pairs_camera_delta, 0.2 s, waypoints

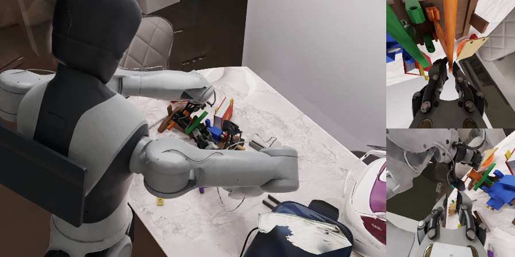R 15 13 1667, -50 -66 56, 53 28 80, 22. L 3 -99 1856, -5 17 98, -77 -63 7, 8. Camera 1398, 0 -69 -72

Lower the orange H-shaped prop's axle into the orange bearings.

R: position x=+0 y=+0 z=+0 grip=+1 | L: position x=-3 y=-2 z=+3 rotation rx=-1.0 ry=+2.3 rz=-1.6 grip=-8
